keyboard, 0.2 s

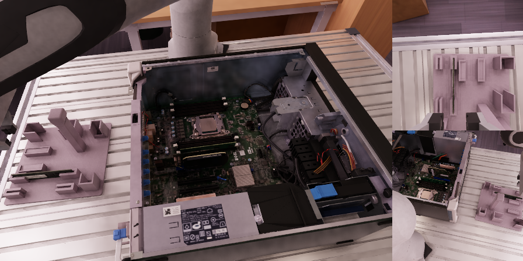R -353 363 255, 0 100 2, -12 -2 99, 21. Camera 510, -1 81 59, 100 1 0

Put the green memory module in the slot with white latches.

> d1 f34 z2
